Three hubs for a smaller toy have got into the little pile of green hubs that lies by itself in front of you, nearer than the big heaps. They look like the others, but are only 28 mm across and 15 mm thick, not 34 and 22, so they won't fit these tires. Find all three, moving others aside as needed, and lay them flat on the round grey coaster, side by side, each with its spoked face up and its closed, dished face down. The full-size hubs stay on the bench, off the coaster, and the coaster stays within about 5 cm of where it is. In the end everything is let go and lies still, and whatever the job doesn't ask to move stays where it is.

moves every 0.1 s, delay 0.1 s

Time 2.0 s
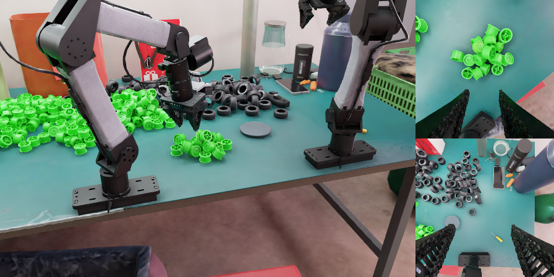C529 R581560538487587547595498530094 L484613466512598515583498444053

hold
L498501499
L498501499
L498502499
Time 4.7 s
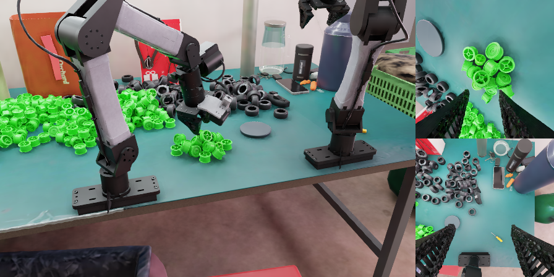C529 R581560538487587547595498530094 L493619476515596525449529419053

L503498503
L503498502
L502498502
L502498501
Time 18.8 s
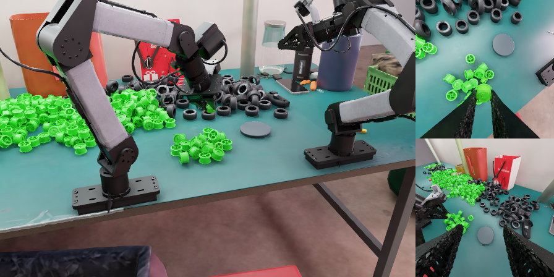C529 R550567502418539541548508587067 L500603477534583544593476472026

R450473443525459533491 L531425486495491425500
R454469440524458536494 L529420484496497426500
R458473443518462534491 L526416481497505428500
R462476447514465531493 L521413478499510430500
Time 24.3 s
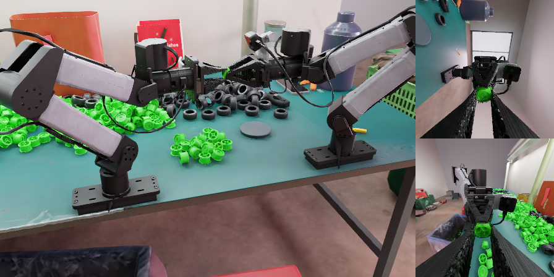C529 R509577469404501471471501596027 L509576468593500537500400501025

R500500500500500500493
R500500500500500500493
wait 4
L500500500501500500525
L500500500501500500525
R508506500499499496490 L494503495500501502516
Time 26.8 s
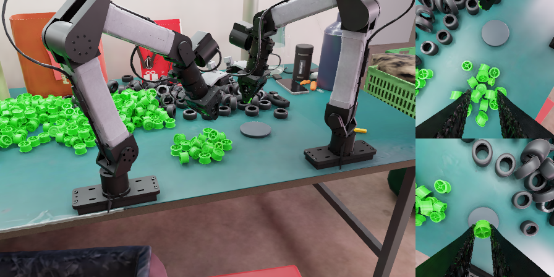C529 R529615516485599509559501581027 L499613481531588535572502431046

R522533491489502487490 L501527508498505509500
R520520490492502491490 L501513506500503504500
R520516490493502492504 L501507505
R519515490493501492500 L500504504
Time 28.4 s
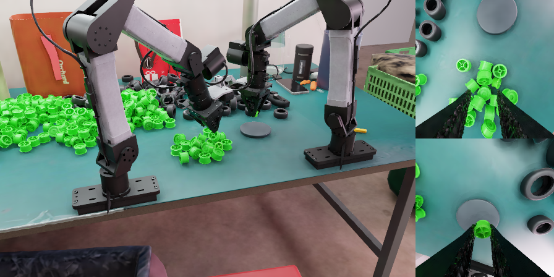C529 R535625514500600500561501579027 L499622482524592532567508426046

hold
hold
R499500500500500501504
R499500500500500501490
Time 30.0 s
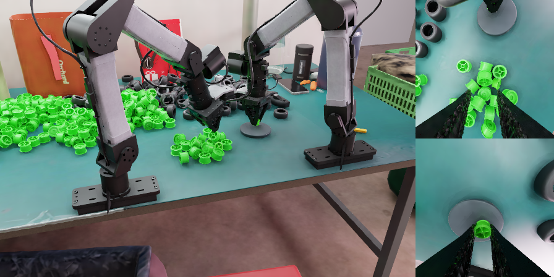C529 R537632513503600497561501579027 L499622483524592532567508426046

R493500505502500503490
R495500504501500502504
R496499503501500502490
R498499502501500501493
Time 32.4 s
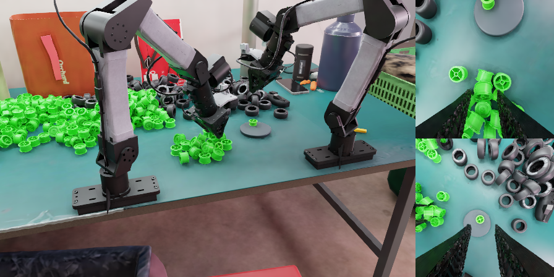C529 R536604519465589528566502575043 L503629486524592531567508426046

R493437516527505538506 L497508499
R494441515526504535500 L496508498
R495460511519503525500 L495509498
R496475507512502518500 L495509497
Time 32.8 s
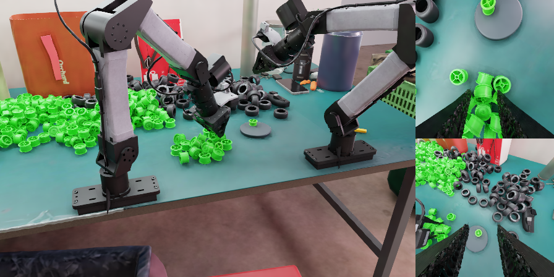C529 R538590522444566550569505572049 L504629487525591533567508426046

R495484505507501512500 L496507498
R494487504505501510500 L497504499
R493485503505500509500
R493485502505500508500
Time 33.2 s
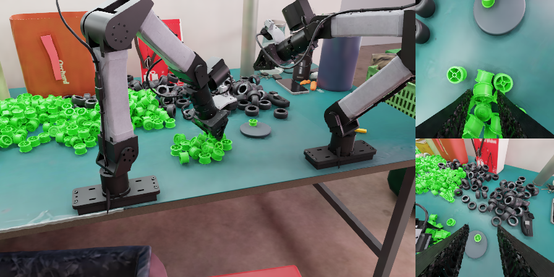C529 R538589523441560554570506571049 L503631486525592532567508426046

R494486502505500508500
R494486502505500508500
R494487501505499507500
R495489501504499505500
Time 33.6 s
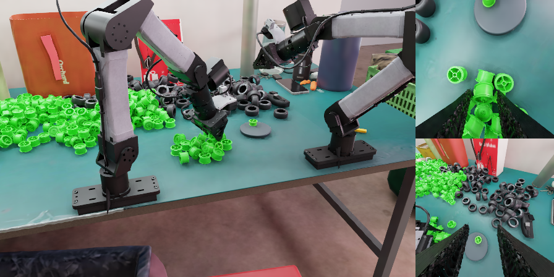C529 R538587523439557555570507571049 L502631486525591532567508426046

R496493501502499503500
R498497501
hold
hold
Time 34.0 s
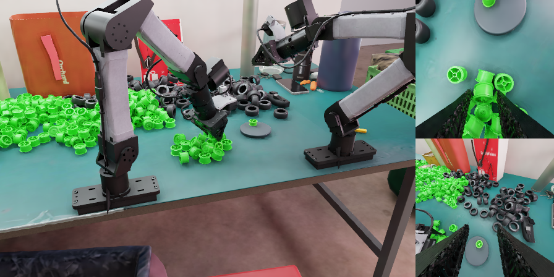C529 R537585524437553556570508571049 L502631486525591532567508426046

hold
hold
L500499500499500501479
L500499500499500501479
L497491497499500501489
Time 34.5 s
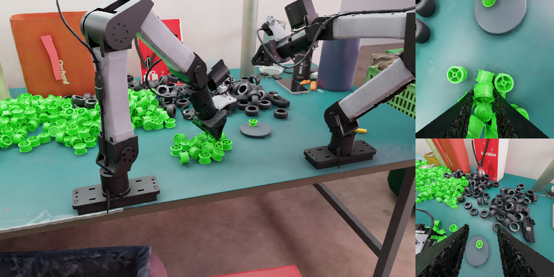C529 R537585524436553556570508571049 L502631486525591532567508426034

L494482494499500501493
L490472490498503504493
L487463489498505505493
L484465497497516510490
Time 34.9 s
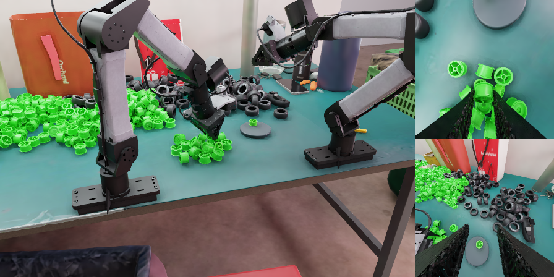C529 R537585524436553556570508571049 L500627484522593529565509424033

L479473503496525516490
L471491511491537522504
L468507514486547526500
L468520517482550525500
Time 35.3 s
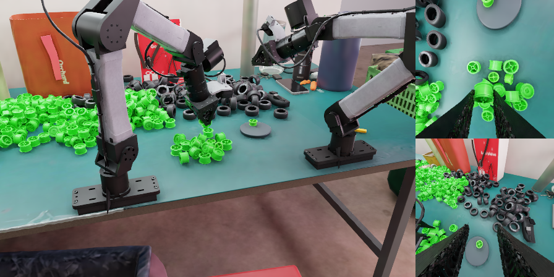C529 R537585524437553556570508571049 L494620490515596525547516413032

L470523517481550520500
L479524513484539513500
L488527509486530508490
L495525499489518504504
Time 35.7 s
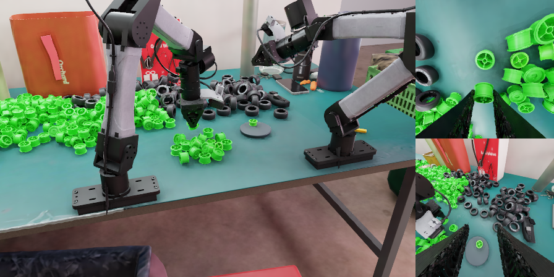C529 R537585524437553556570508571049 L485629500501600509507509401033

L499519494491510502500
L501509493494505500518
L503503494495503499518
L503503494495502499511
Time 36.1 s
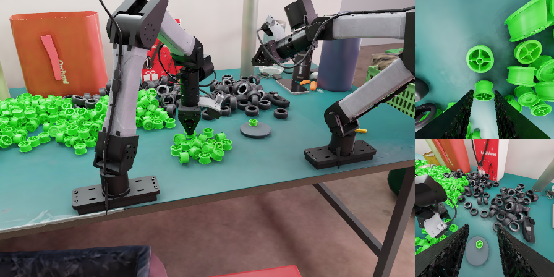C529 R537585524437553556570508571049 L483634500498600504496504400043

L503503494495501499500
L502503494495501499500
L502502494496500499500
L502501495496500500500
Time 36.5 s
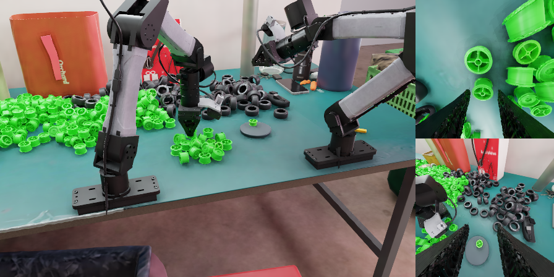C529 R537585524437554556570508571049 L484635500498600503495503400049

L501499496
L500499497
L500500496
L499500497
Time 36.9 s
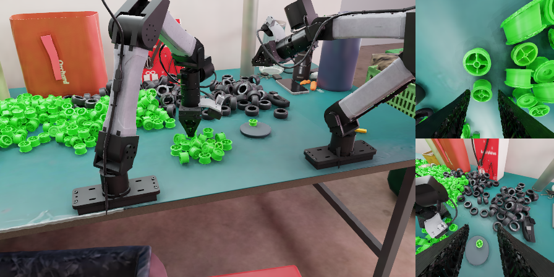C529 R537585524437554556570508571049 L484635499499600500495500400049

hold
hold
hold
hold
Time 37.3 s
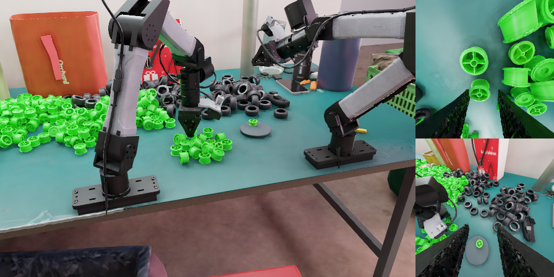C529 R537585524437554556570508571049 L484635499498600499495499400049

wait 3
R509496501501504499500 L500489498
R519491502501507499500 L499477496501499499500
R535485509501514497500 L502468494501492499500
R548479517500521495500 L505461493502485499500
R557474525500526494500 L516461491504471497500
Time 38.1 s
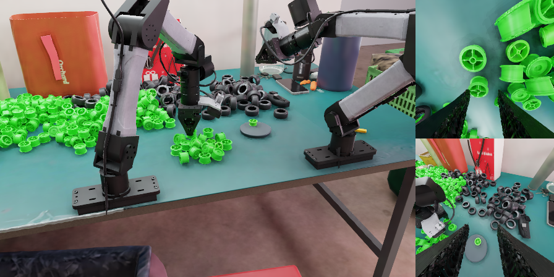C529 R542582525441554559574508567049 L483632498497600497499497400049

R562474528500529493500 L526464487505459496500
R560479529498528493500 L534473480504449496500
R556484530497527493500 L538478478502442496500
R541492525496520494500 L538480478502438496500
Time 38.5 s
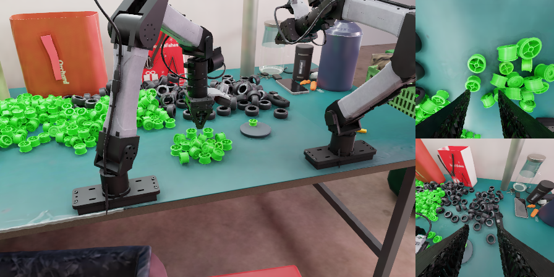C529 R558570534460553575589504545049 L491626494498600499534499406049

R529497521496515495500 L537479479502436496500
R518504511496509496500 L537482479502438496500
R513503505499506497500 L537484480502440495500
R510502501500505498500 L531496484501451497500
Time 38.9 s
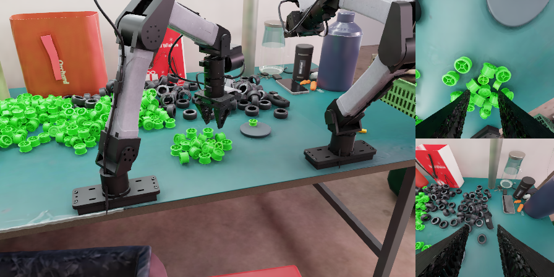C529 R565568541471558577594502533049 L503623487500600499579500438049

R509502501500504498500 L525507488500461498500
R508502501500504498500 L513514493499475501500
R508502501500504498500 L506518497499486502500
R507501500500503499500 L504511500501493500500
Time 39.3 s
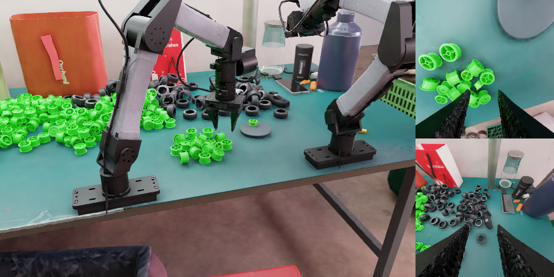C529 R566568541473558577595502532049 L509624482500600498595500469049

R505501500 L504505501502496499500
R503501500 L505503502503498498500
L504503501503499499500
L504503501
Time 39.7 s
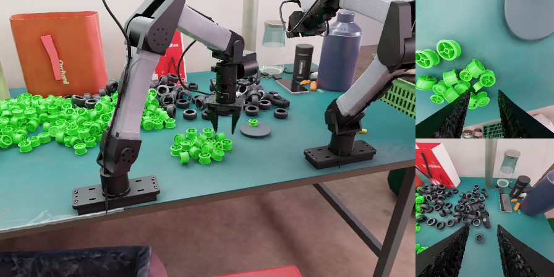C529 R567568541475558577595501530049 L510626482499600497596500473049

L504503501
L502502501
L500502500
hold
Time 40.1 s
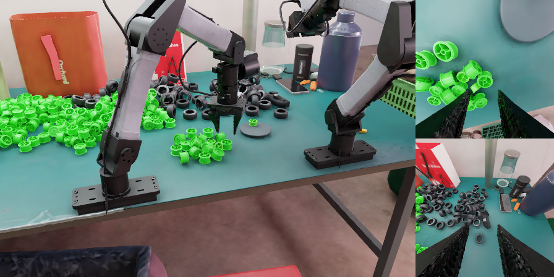C529 R567568541475558577595501530049 L511626482500600498596499473049

hold
L500498501
L499498501
L499498501
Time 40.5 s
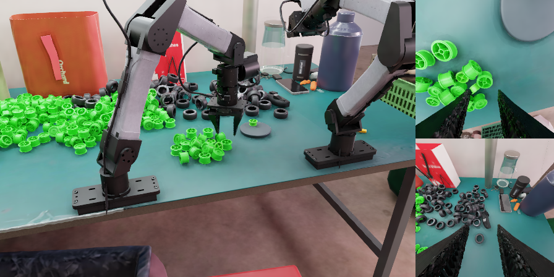C529 R567568541475558578595501530049 L511627482500600498596500473049

L499498501
L499498501
L499498501
L499498501
L500501501
L501503501
L502507501
L502511501
L501512500
L500512499
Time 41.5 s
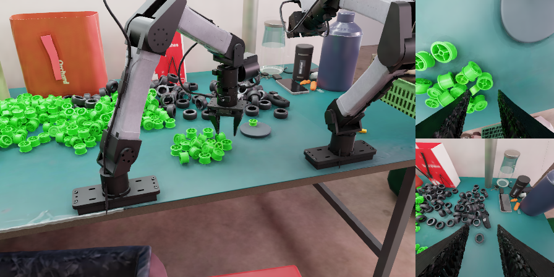C529 R567568541475558577595501530049 L511628482500600499596499473049

L500510499
L501508500
L501506500
L501506500
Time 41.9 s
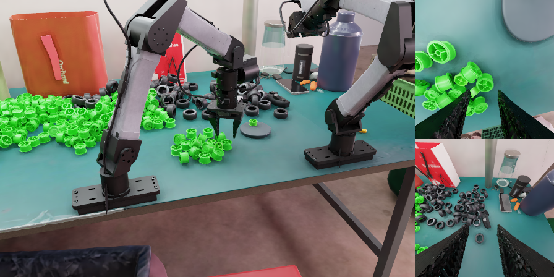C529 R567568541475558577595501530049 L511629482501600500596499473049

L500506500
L500506499
L500506499
L500506499
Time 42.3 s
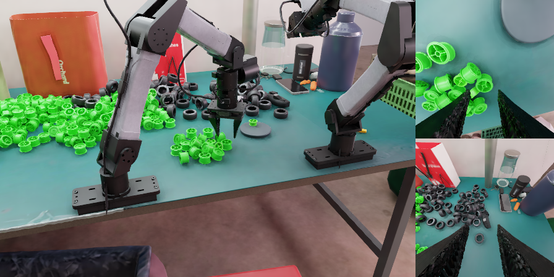C529 R567568541475558577595501530049 L511629482501600500596499473049

L499505499
L499504499
hold
hold
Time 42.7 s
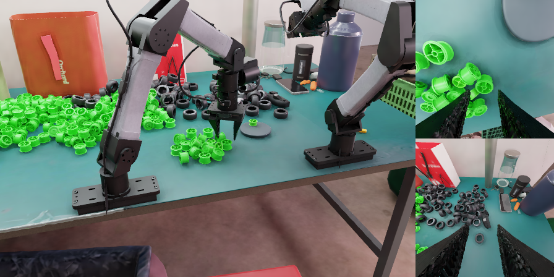C529 R567568541475558577595501530049 L511630482500600499596500473049

hold
L501503501
L501506501500500499500
L502511501
L501515501
L501513501
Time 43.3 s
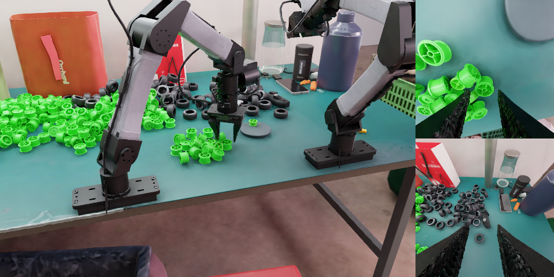C529 R567568541475558577595501530049 L511633482500600499596500473049

L501511501
L502505502
L502501502
L502500502
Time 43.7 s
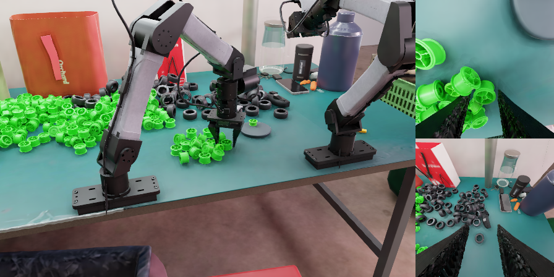C529 R567568541475558577595501530049 L511636482500600499596500473049

hold
hold
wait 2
L501500501500500500476
L501500501499500500476
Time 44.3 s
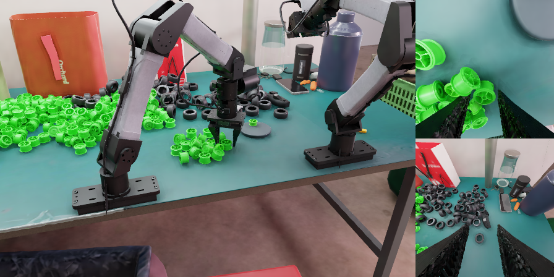C529 R567568541475558577595501530049 L511636482500600499596500473043

L501500501499500500488
L500499500499500500493
L500499500499500500493
L500499500499500500493
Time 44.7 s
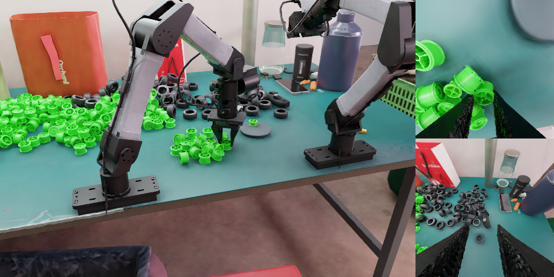C529 R567568541475558577595501530049 L511636482500600499596499473033

L500487500500500499490
L499476499501500499490
L504468496503499498504
L509462493506498497500
L520466481509498494500
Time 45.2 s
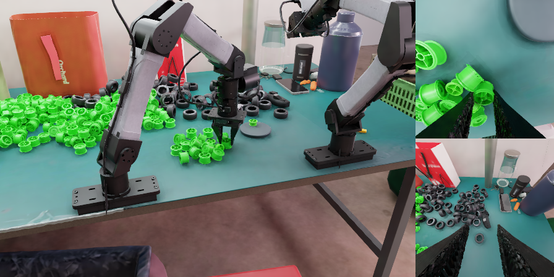C529 R567568541475558577595501530049 L511635482500600499596500473032

L531471470512498491500
L527489467510498493500
L518508471507498496490
L504514485504497500504
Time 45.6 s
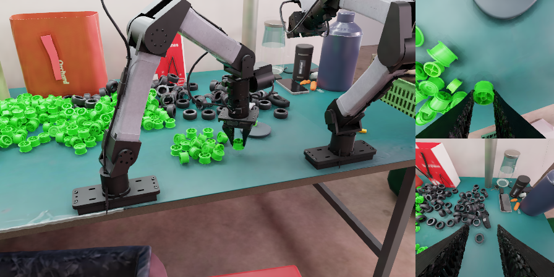C529 R567568541475558577595501530049 L520632471504600504595497470032

L496512495503497501500
L495507501503497501518
L495505502502498501518
L496503503502498501511
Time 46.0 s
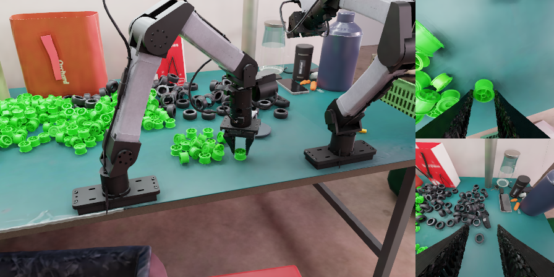C529 R567568541475558577595501530049 L520635467504600505596498471043

L496501503
L497501502
L497500502
L497500502
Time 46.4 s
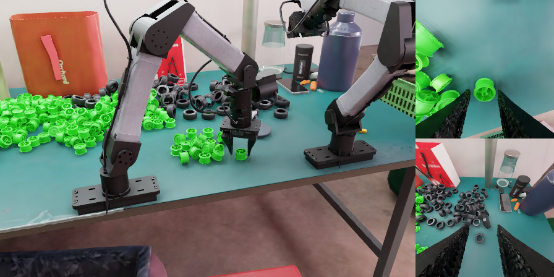C529 R567568541475558577595501530049 L520635467503600505596498472049

L497500501
hold
hold
L501497501
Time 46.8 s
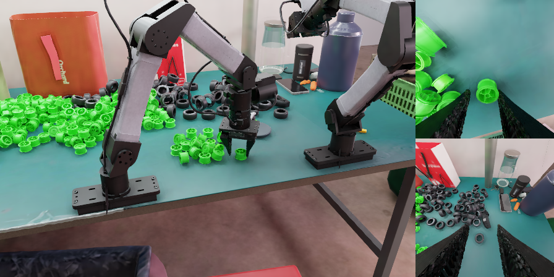C529 R567568541475558577595501530049 L519636468502600506596500473049

L501497501
L501497500
L501497500
L501498500
L501498500
L501498500
L501498500
L500498501
L498487499
L496475498500502499500
L494466497500510500500
L492462497499517502500
L493467501499535505500
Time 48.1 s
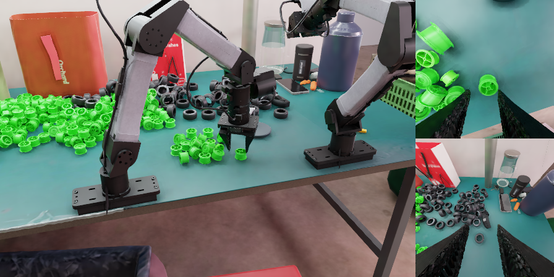C529 R567568541475558577595501530049 L518631467503600507595499470049

L492475504498549507500
L488483506497562509500
L485488507496568510500
L485490507495572509500
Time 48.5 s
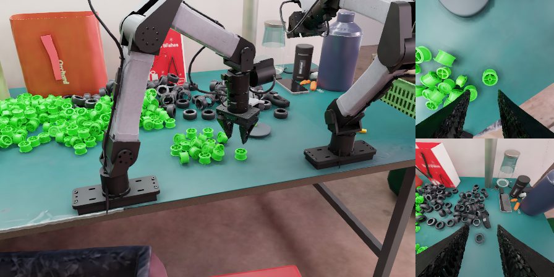C529 R567568541475558577595501530049 L516624470501600507568504427049

L486492506493574509500
L486494506492575509493
L486495506491576509493
L485498504490576508493
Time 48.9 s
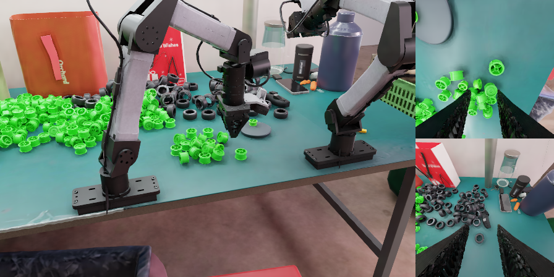C529 R567568541475558577595501530049 L513620474498600506506506400043

L485501503488576508500
L486505503487573508494
L488507504487570506495
L490514502487558505500
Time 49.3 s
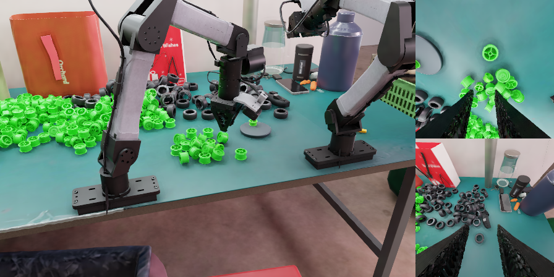C529 R567568541475558577595501530049 L510619477495600504448501415037

L492520501487546505500
L494522496488529505500
L495522493489516504500
L496515493491508503500
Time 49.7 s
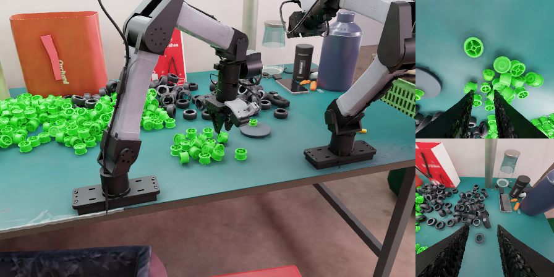C529 R567568541475558577595501530049 L508623479490600501418493443036

L497512493492504502500
L497512493492503502500
L497512493492502502500
L497511493492501502500
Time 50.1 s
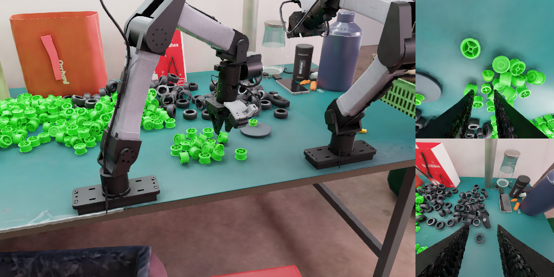C529 R567568541475558577595501530049 L508624479490599501416492447036

L497511493492501502500
L497509494493501501500
L498503495496501501500
L499499496
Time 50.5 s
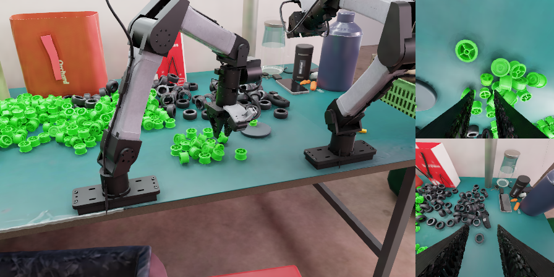C529 R567568541475558577595501530049 L507627478489599496416488448036

L499499497
L498499497
L499499498
hold
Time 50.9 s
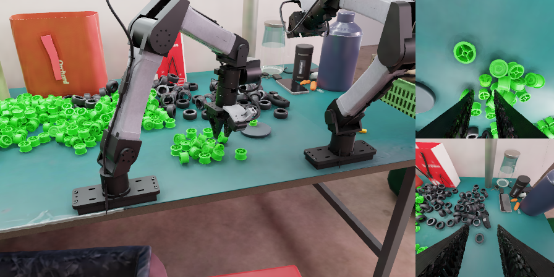C529 R567568541475558577595501530049 L507627477489599494415487448036

hold
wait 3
L502500502502499497500
L503501503504499494500
L502503502506498491500
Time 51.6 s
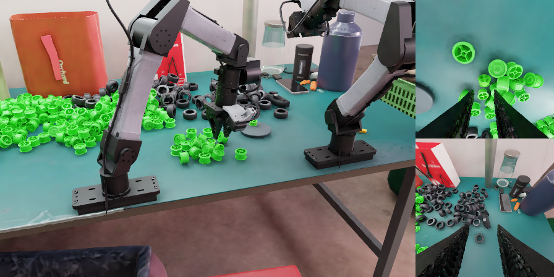C529 R567568541475558577595501530049 L506627477488599494415487448036

L501504501508497488500
L502499502508497487500
L505494506508497488500
L507493509507498490500
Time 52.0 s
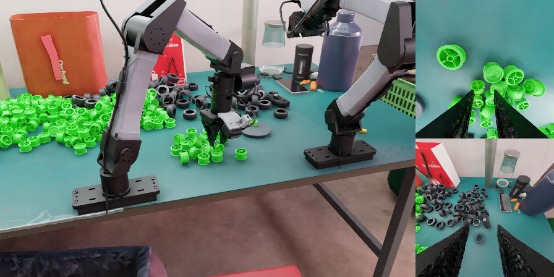C529 R567568541475558577595501530049 L504631474491600495415490448036

L506494508506498492500
L505494507505498493500
L505493507505498494500
L505492507505498494500
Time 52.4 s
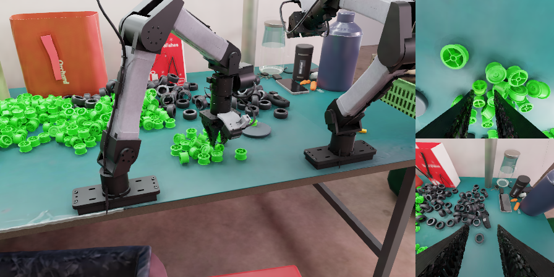C529 R567568541475558577595501530049 L504631475494600497415493448036

L504492506504498494500
L503493505504498495500
L502496504502498497500
L502499502
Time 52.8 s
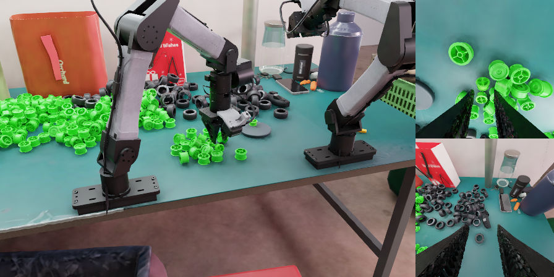C529 R567568541475558577595501530049 L505629476498600500415499447036

hold
hold
hold
L501506501500500500500
